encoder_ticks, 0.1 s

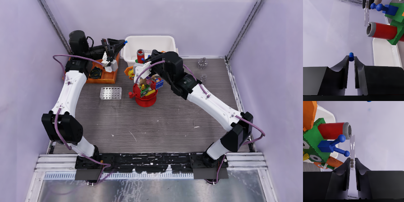R joints 42 90 89 -10 8 -82, 403 -10 397, 81 56 -17, 21 -1 98, 10. L joints -5 93 93 -6 68 83, 434 129 427, 31 -95 -4, -21 -3 -98, 11. Camera -171 7 968, 49 -1 -87, -1 -100 0
2528,3067,3063,1933,2143,1118,10,1992,3104,3110,1979,2816,2991,11

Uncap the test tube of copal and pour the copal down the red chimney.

2531,3071,3089,1906,2152,1119,0,1992,3104,3110,1979,2816,2991,0
